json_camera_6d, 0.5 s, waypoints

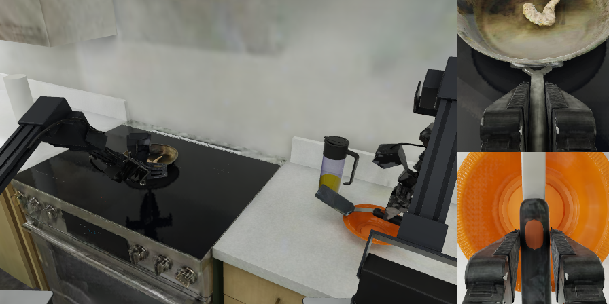R 417 164 909, -33 73 60, 53 -38 76, 25. L -271 69 1144, -12 4 99, 99 -4 12, 14. Camera 639, 0 -89 -46
{"right": {"position": [0.417, 0.164, 0.909], "rotation": [-0.782, -0.567, 0.260, 0.529, -0.381, 0.758], "gripper": 0.025}, "left": {"position": [-0.271, 0.069, 1.144], "rotation": [-0.043, -0.999, 0.032, 0.992, -0.039, 0.116], "gripper": 0.014}}

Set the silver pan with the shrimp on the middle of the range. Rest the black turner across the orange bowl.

{"right": {"position": [0.421, 0.177, 0.915], "rotation": [-0.784, -0.561, 0.264, 0.526, -0.377, 0.763], "gripper": 0.000}, "left": {"position": [-0.275, 0.074, 1.154], "rotation": [-0.051, -0.999, 0.019, 0.992, -0.048, 0.119], "gripper": 0.000}}
